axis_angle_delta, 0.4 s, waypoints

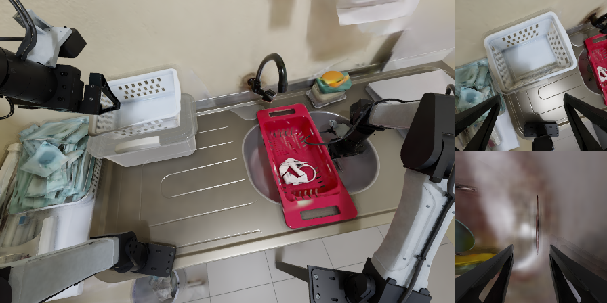R 429 -347 54, 1 -4 -100, 29 -96 4, 53. L 269 321 466, 47 1 -88, -1 -100 -2, 98. Camera 49 3 716, 47 11 -87, 13 -99 -6

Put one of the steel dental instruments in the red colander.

right position: 0.5 0.2 -1.7; rotation: -0.42 0.57 0.70 1.4; gripper: 5.3
